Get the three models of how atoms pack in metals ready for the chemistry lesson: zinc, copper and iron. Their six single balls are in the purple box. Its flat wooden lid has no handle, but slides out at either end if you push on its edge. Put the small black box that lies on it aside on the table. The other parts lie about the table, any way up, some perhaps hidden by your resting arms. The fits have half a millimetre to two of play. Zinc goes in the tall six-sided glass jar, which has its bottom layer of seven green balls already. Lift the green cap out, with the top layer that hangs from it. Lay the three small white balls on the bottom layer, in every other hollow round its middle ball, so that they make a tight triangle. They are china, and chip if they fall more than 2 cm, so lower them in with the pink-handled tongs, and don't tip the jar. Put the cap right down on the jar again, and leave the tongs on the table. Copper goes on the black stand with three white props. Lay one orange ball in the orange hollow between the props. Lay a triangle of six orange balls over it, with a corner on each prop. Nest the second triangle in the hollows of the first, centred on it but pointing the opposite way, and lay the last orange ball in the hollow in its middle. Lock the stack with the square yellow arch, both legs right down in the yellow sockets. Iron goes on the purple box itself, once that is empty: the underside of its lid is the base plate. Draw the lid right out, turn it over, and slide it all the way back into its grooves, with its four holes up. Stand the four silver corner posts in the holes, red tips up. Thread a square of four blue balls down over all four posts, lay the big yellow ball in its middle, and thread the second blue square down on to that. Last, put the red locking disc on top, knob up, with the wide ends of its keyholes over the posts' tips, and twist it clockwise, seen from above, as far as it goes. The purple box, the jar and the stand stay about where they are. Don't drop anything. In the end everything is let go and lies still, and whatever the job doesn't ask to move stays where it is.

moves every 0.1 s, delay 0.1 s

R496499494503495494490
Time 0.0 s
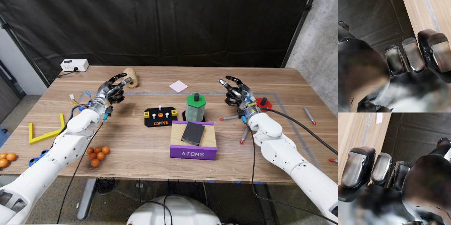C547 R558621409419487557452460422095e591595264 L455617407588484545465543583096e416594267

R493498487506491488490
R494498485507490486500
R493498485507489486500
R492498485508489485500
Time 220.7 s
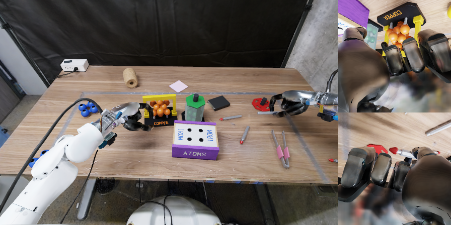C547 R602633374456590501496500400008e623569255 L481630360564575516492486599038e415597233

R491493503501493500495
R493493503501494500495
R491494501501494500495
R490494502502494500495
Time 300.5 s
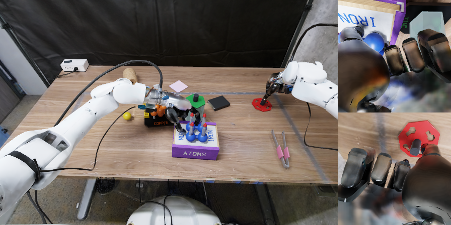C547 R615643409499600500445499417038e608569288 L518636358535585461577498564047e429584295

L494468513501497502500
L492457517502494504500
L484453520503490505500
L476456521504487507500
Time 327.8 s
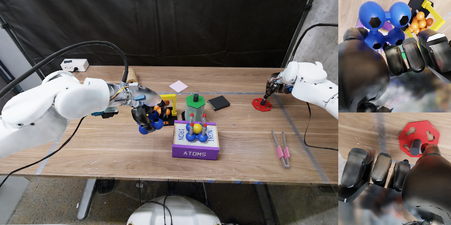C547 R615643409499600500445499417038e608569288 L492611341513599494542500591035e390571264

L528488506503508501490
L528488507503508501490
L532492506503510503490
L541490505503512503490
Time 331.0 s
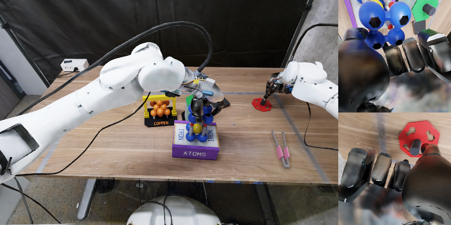C547 R615643409499600500445499417038e608569288 L529609346501600502575498566035e417577296

L497509499
L498510499
L498508500
L497509500
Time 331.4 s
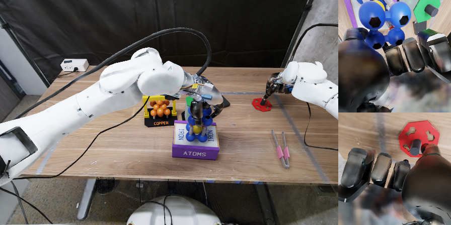C547 R615643409499600500445499417038e608569288 L529611345501600502575498566035e417578295

L497509500
L497509500
L498509500
L498509500
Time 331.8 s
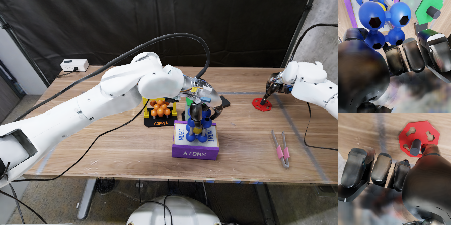C547 R615643409499600500445499417038e608569288 L529614345501600502575498566035e416578294

L498508500
L497509500
L497510500
L497509500
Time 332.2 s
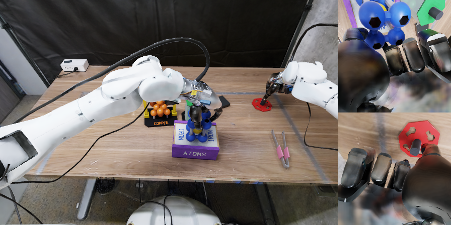C547 R615643409499600500445499417038e608569288 L529616345501600502575498566035e416579293

L498508500
L498509500
L498508500
L498509499
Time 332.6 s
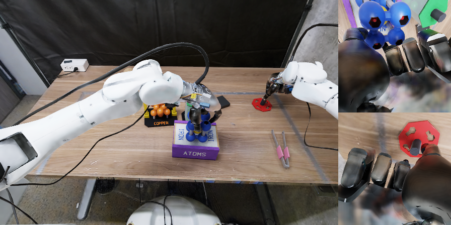C547 R615643409499600500445499417038e608569288 L529618345501600502575498566035e416579293

L498509500
L497509499
L497509500
L497510500
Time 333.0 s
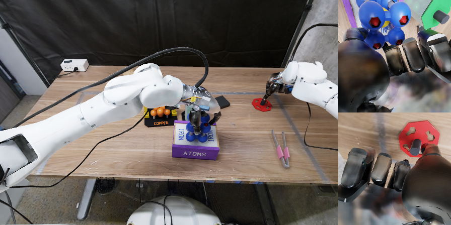C547 R615643409499600500445499417038e608569288 L529620345501600502575498566035e416580292

L498509500
L498508500
L499509501
L499508501
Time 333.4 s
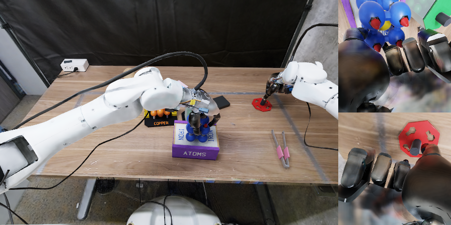C547 R615643409499600500445499417038e608569288 L529623346501600502575498566035e416580291

L499505500
L499502499
L499502500
L499502500
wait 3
L499501500500500500519
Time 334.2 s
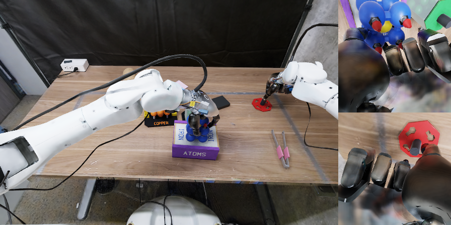C547 R615643409499600500445499417038e608569288 L529624346501600502575498566035e416580291

L499501500500500500519
L499501500500500500511
hold
hold
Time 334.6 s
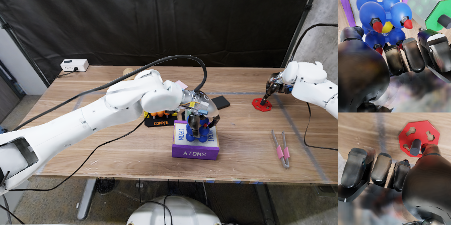C547 R615643409499600500445499417038e608569288 L528625345501600502575498566047e416581291

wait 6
R500506500
R500512500
R500514500
R500512499
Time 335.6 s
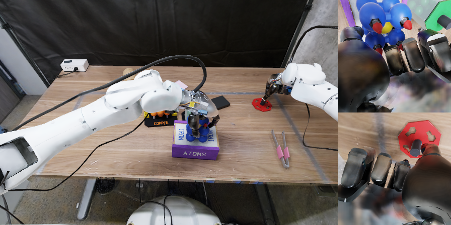C547 R615645410499600500444500417038e607570289 L528625346501600502575498566047e416580291

R500510499
R500509500
R499510500
R499510500
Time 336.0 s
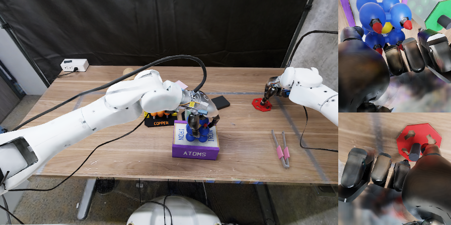C547 R615649410499600500444500417038e606571289 L528625346501600502575498566047e416580291

R499507500
R500503500
hold
R500500500501500499466
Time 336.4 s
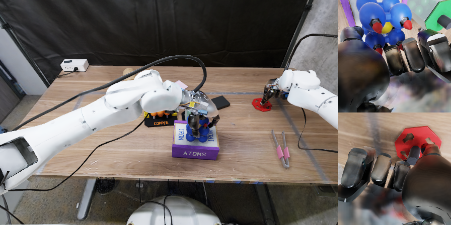C547 R615651410499600500444499417038e605571290 L528625346501600502575498566047e416580291

R500500500501500499466
R499501499500500500490
R500501499500500500493
R500501499500500500493
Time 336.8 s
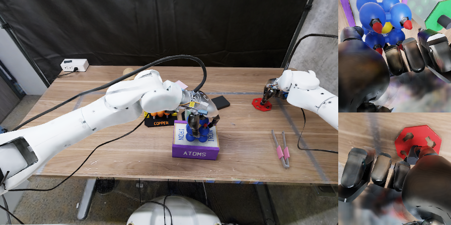C547 R615650410500600501444501417016e605571289 L528625346501600502575498566047e416580291

R500501499500500500493
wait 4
R500490500 L503490498
R500479500 L507481496
R494462498 L507464495499499498500
R488449495 L506453494498498497500
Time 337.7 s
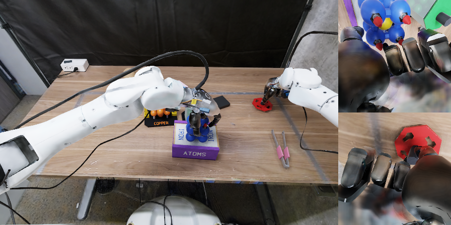C547 R614645408499600499444499417016e608570288 L529619344501600500574499567047e416579292

R480453492 L490462499497497496500
R478463490 L476476502497497495500
R476471488 L464488505497495497500
R484479493 L472495502497496498500
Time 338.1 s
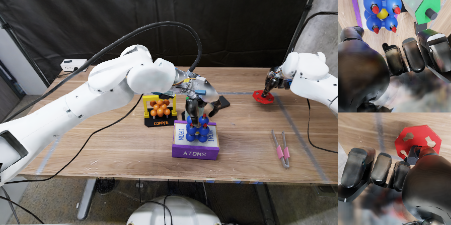C547 R605629403500600500444499417016e613567284 L521606344507600496571498570047e410576290

R483479492 L472499502497497498500
R480476488 L467500502496497497500
R474473487 L460500505496495497500
R481481492 L470502504497496498500
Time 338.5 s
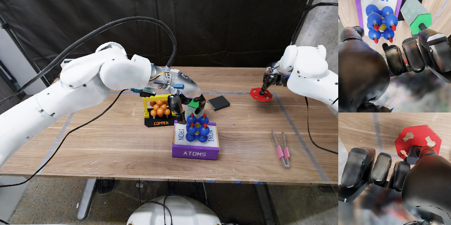C547 R598622398500600499444499417016e614566283 L511604345512599492568497573047e402573285

R481482491 L471504502497497499500
R479478488 L467503501496497497500
R472475486 L459504506496495497500
R479481491 L468506505497496499500
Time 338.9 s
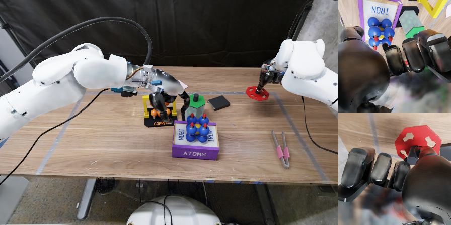C547 R590616393500600499444499417016e616565283 L500604346517598489566497575047e394568278

R481484492501496502490e508489499 L469507503497496499500
R482484490501493503490e512486494 L466505502496496497500
R481480490503491503490 L458506505495495497500
R488484495503494502490 L470506504496496498500
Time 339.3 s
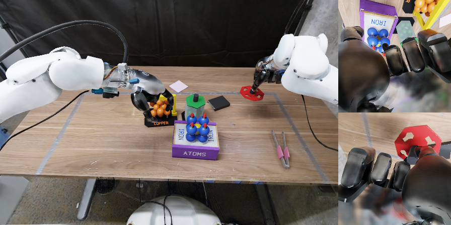C547 R582611388495600500451497413016e618562281 L488605347522596485562498578047e388562271

R491489495502494503490 L470507504497496499500
R490490494501491505490 L467505502496496497500
R490488494502489505490 L458507505495495497500e493492484
R496489498503493503490 L470507504496497499500e498502489
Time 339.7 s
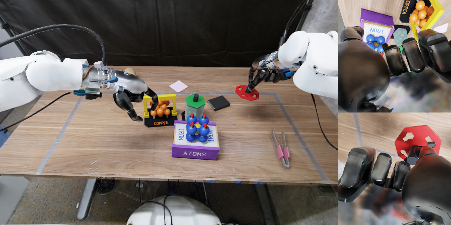C547 R576608385489599499463495407016e622560276 L476605349527595483559498581047e384557266

R495491497502493503490 L472507503498498499500
R491491494502491505490 L470505502499499498500
R490489494502489505490 L460506505498498499500
R496492497502493503490 L471506503e501507494
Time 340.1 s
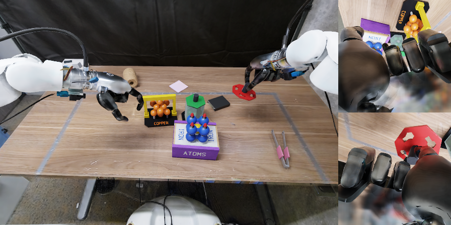C547 R572606382482598499475494403016e625558271 L464607350528594481558499582047e383556263

R496493497502494503490 L472505504e503512495
R492493494502491505490 L470504503
R491491493502489505490 L462506505
R498493497501494503490e500504492 L474504504
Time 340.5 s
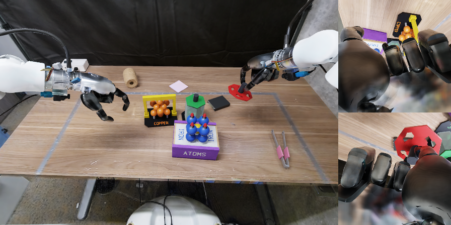C547 R567604379476597497489494401016e626556267 L452609351529594480558500582047e383558262

R496494498501494503490e498508494 L473503505e503508500
R489494495502491506490 L468502504e504509502
R488493494502489506490 L463503507
R496495497501494503490 L475502506
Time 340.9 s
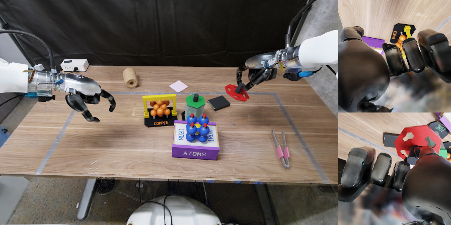C547 R563602376470595495502495400016e627558264 L440611352528594480557500582047e384559263

R496495497501494504490e497509497 L475502506
R490493495502491505490e496511498 L470503505
R487494494502489506490 L463504507
R493495497501493504490 L475501507
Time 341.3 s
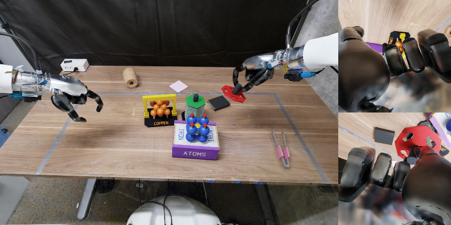C547 R559601373465593492515497401016e626560264 L427612353528594480557501582047e385559266

R490494495502491505490 L491499505
R483492491503486507490 L500498502
R479493489504483502490
R480494490506483496490
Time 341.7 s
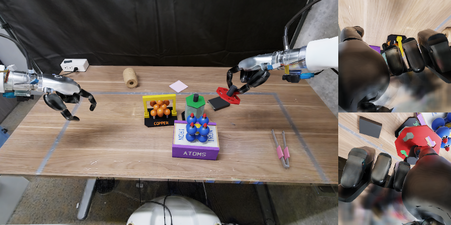C547 R553600369462592487532500405016e625561265 L425612354528594481557500582047e385559268

R477492489507482494490
R476493489507482494490
R476494489507482494490
R476495489508482494490
